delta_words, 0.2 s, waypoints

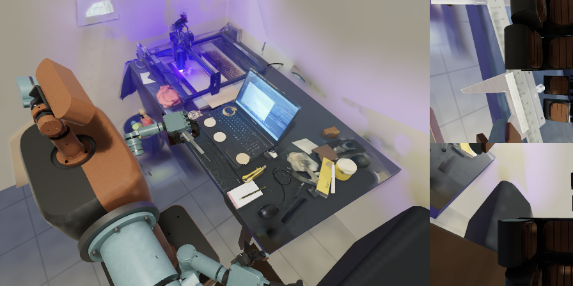R 178 812 139, 61 62 50, -65 4 76, 99, tips -76 -57 119, -103 -169 115, -80 -182 111, -14 -81 62, 5 -92 53. L -131 964 771, 11 99 -3, 74 -6 67, 38, tips -70 77 105, -77 126 113, -54 138 111, -12 82 61, 8 92 53. Camera 977, 0 79 61, 100 0 0

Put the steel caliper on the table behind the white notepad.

R right 2 away 54 tipnear 12 ccw 19 tipleft 1 close 33t502489494i516530504m515529505 L right 37 up 24 near 47 ccw 1 close 17t499501499i500500500m500500500r500500500l500500500
